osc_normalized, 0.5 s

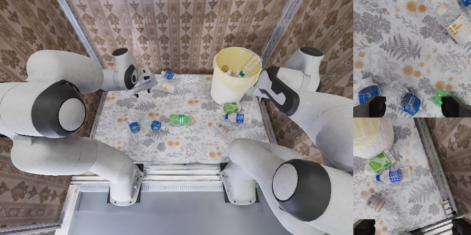R 272 -431 309, -2 -1 -100, -34 -94 2, 78. L 406 215 226, -1 -14 -99, 34 -93 13, 59. Camera -169 6 952, 49 2 -87, 0 -100 -3

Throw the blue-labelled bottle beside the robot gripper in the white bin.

[0.000, 0.000, 0.000, 0.000, 0.000, 0.000, -1.00, -0.174, 0.481, -0.313, 0.049, 0.210, 0.155, -0.53]
